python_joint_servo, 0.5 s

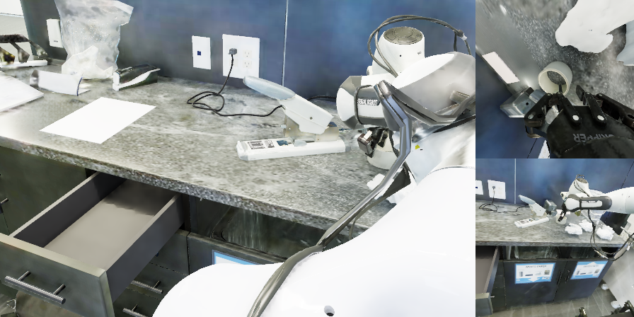R joints -23 75 55 -57 -64 134 -40, 874 90 53, 41 8 -91, -85 40 -35, 41. Camera -143 -21 571, 78 38 -49, 43 -90 0
arm.servo_j([-0.398, 1.305, 0.965, -0.991, -1.122, 2.330, -0.695])
arm.gripper.move(0.041)

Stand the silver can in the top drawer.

arm.servo_j([-0.360, 1.351, 0.960, -0.913, -1.118, 2.315, -0.720])
arm.gripper.move(0.040)
